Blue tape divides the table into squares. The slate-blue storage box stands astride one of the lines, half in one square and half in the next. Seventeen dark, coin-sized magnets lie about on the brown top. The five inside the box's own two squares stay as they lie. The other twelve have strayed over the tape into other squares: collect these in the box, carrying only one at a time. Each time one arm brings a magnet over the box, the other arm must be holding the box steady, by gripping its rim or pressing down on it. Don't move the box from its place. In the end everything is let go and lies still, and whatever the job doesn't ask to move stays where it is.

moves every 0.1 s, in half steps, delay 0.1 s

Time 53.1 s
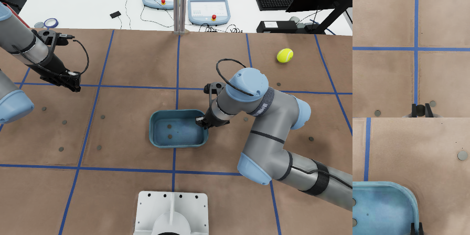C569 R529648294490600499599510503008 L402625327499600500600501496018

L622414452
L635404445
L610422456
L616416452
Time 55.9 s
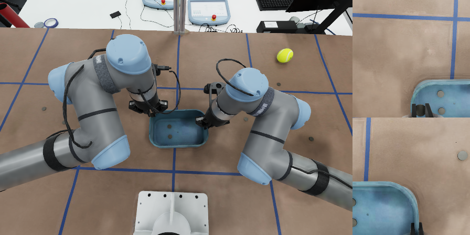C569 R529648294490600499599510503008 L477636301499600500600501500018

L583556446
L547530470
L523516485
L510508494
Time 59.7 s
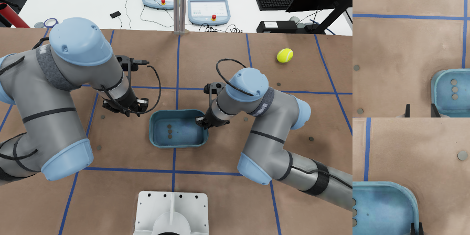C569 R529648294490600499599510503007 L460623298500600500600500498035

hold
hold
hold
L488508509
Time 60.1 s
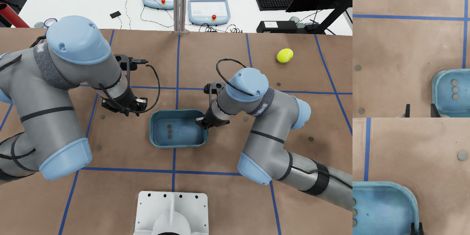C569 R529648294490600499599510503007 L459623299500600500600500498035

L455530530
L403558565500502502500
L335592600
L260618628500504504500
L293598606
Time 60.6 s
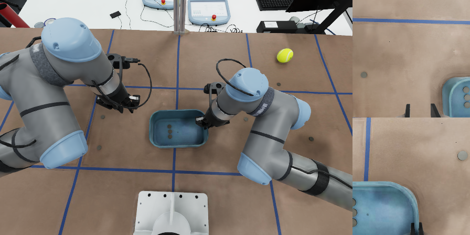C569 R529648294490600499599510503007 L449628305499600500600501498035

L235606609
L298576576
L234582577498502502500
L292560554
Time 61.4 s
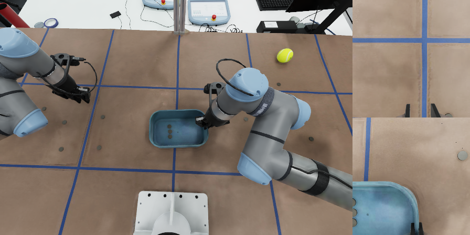C569 R529648294490600499599510503007 L393648325498600500600502496035

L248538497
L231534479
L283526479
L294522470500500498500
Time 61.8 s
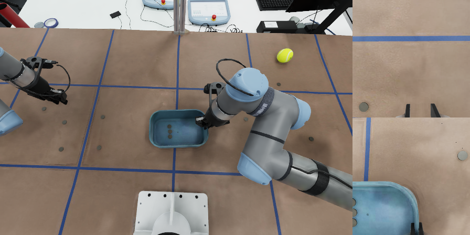C569 R529648294490600499599510503007 L363652325499600500600501495035

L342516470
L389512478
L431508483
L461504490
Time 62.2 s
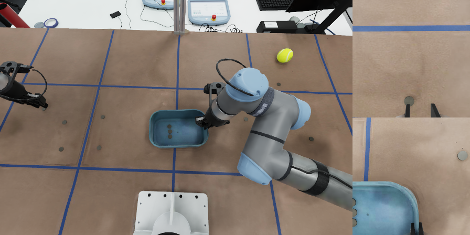C569 R529648294490600499599510503007 L343654322499600500600501495035

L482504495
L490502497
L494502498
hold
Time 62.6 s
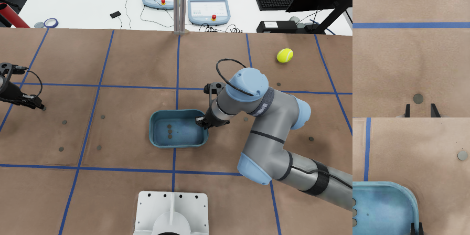C569 R529648294490600499599510503007 L340655321499600500600501495035

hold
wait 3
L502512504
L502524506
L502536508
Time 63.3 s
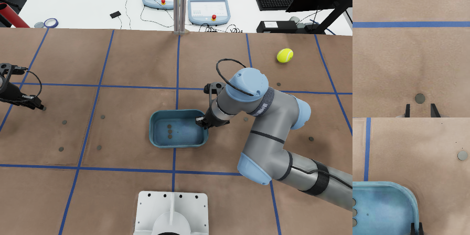C569 R529648294490600499599510503007 L339655321499600500600501495035

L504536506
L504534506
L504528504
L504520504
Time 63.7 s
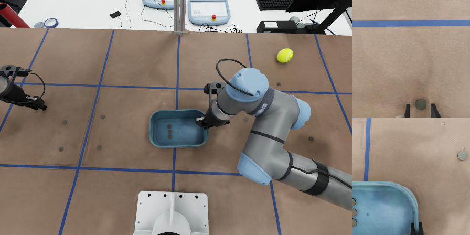C569 R529648294490600499599510503007 L339659322499600500600501495035

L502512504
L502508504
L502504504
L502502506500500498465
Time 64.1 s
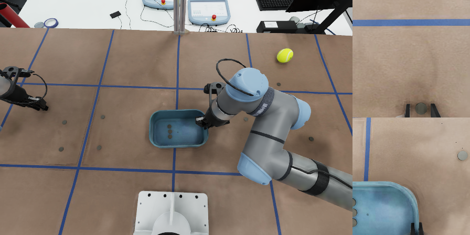C569 R529648294490600499599510503007 L339661322499600500600501495035

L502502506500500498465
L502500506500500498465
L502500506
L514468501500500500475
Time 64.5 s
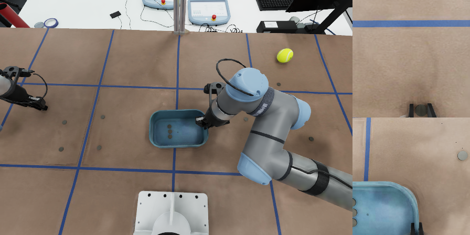C569 R529648294490600499599510503007 L339661323500600500600500495021

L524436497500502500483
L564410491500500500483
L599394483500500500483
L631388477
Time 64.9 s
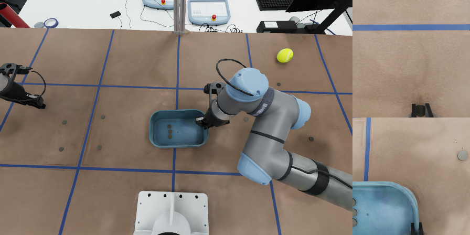C569 R529648294490600499599510503007 L342655323500600500600500495018

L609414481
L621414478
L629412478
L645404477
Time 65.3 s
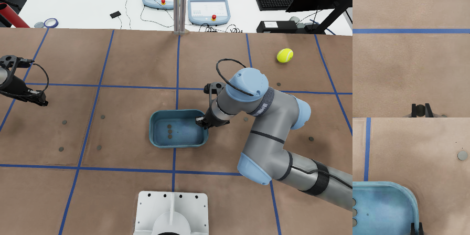C569 R529648294490600499599510503007 L356644321500600499600500496018

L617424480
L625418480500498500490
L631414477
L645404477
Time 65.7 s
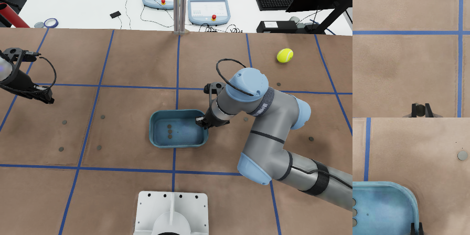C569 R529648294490600499599510503007 L371634318500600499600500496018

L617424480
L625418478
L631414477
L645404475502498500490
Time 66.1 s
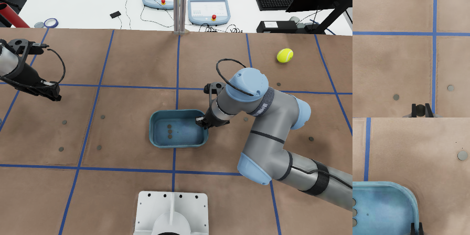C569 R529648294490600499599510503007 L387624316500600499600500497018

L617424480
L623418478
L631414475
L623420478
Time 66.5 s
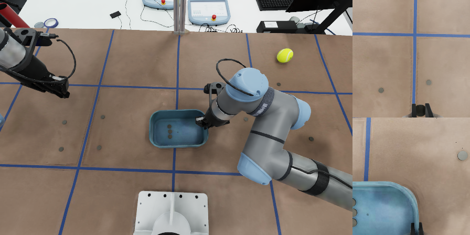C569 R529648294490600499599510503007 L402614314500600500600500497018

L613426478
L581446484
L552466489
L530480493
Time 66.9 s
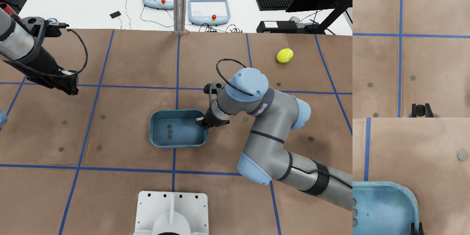C569 R529648294490600499599510503007 L415605311500600500600500498018

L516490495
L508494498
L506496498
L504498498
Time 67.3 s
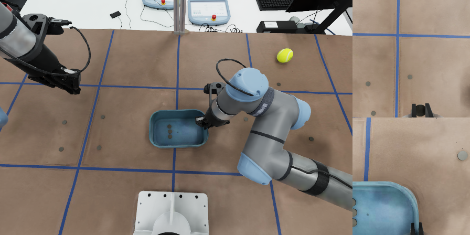C569 R529648294490600499599510503007 L417604311500600500600500498018

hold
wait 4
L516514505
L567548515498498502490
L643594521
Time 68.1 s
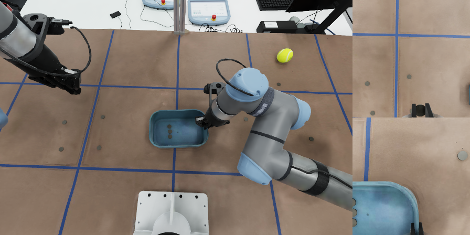C569 R529648294490600499599510503007 L418604311500600500600500497018

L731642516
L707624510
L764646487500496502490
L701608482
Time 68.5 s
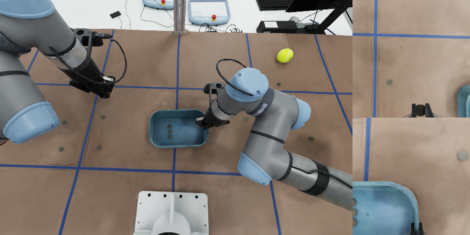C569 R529648294490600499599510503007 L439617313499600500600501498018

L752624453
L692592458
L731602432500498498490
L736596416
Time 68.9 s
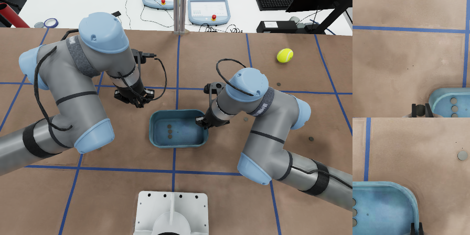C569 R529648294490600499599510503007 L466631309499600500600501499018

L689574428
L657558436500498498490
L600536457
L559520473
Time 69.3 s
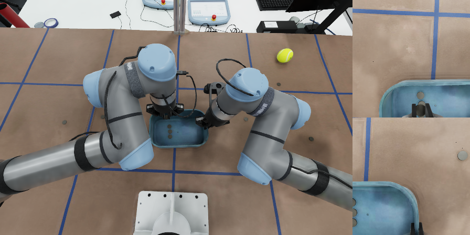C569 R529648294490600499599510503007 L490640301499600500600501500018

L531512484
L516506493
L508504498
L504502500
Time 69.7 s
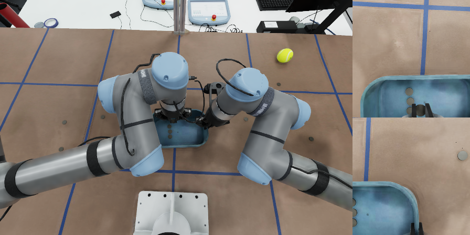C569 R529648294490600499599510503007 L495642298500600500600500500018

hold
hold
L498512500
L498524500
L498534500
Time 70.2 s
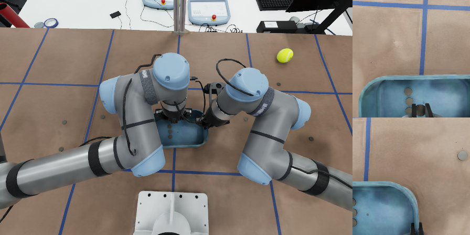C569 R529648294490600499599510503008 L496643298500600500600500501018

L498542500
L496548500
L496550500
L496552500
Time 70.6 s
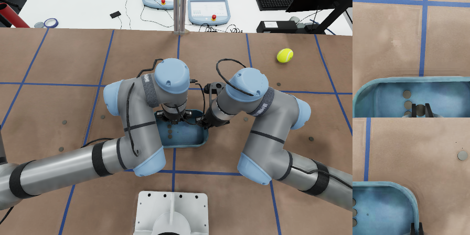C569 R529648294490600499599510503008 L496647298500600500600500500018

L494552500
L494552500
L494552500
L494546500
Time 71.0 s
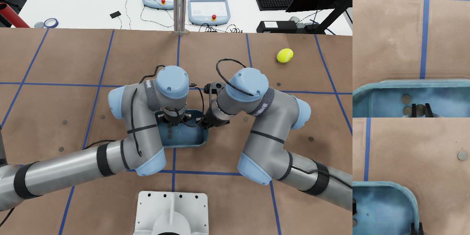C569 R529648294490600499599510503008 L496653298500600500600500500018

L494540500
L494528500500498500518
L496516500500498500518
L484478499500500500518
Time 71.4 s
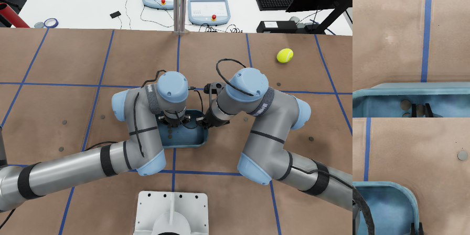C569 R529648294490600499599510503008 L496657298500600500600500501018

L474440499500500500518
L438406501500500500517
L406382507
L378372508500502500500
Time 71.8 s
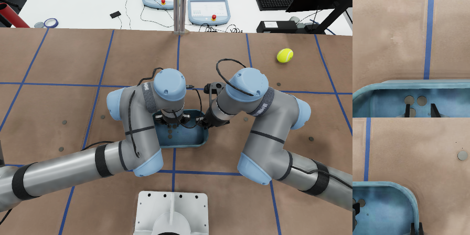C569 R529648294490600499599510503008 L493652298500600500600500501035

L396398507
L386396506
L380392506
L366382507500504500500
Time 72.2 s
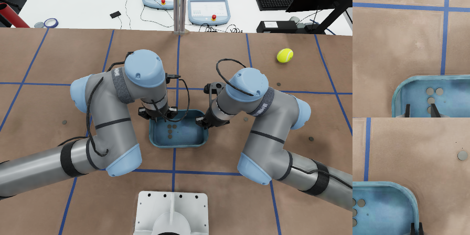C569 R529648294490600499599510503008 L481639299500600500600500500035

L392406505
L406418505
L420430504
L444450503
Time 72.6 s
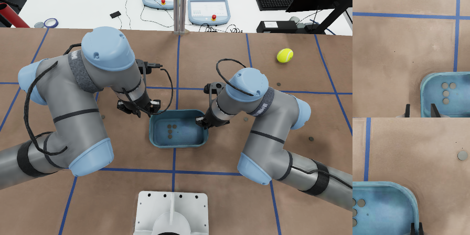C569 R529648294490600499599510503008 L468627299500600500600500499035

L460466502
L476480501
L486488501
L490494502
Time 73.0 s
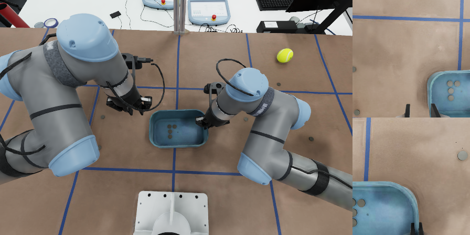C569 R529648294490600499599510503008 L463623300500600500600500498035

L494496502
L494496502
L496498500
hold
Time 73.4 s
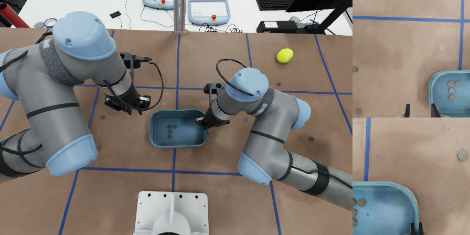C569 R529648294490600499599510503008 L462622300500600500600500498035

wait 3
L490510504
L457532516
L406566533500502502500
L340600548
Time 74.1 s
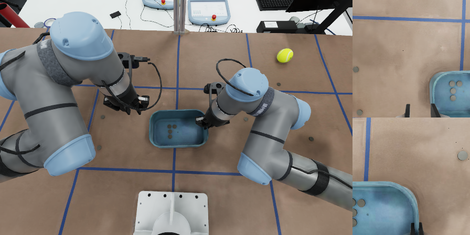C569 R529648294490600499599510503008 L460623300500600500600500498035

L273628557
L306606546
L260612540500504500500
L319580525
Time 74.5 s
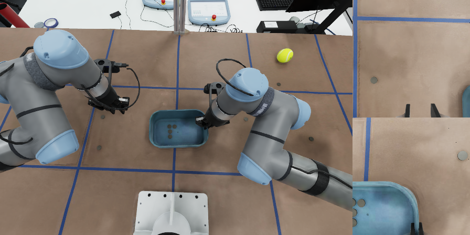C569 R529648294490600499599510503008 L438636306499600500600501498035

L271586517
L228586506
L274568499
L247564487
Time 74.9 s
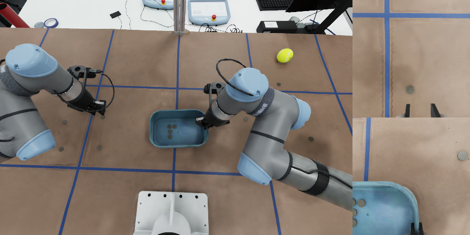C569 R529648294490600499599510503008 L412646309500600500600500496035

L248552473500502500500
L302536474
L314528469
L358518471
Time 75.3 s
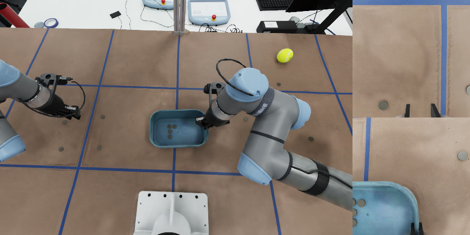C569 R529648294490600499599510503008 L383653307500600500600500496035

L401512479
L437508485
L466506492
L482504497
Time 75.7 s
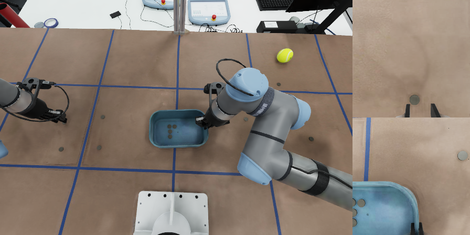C569 R529648294490600499599510503008 L370654304500600500600500495035

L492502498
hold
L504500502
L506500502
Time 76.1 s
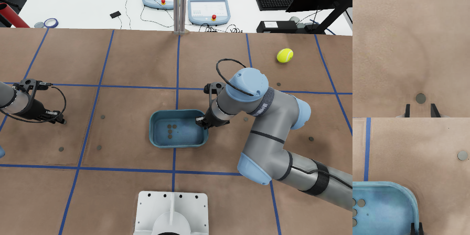C569 R529648294490600499599510503008 L368655304500600500600500495035

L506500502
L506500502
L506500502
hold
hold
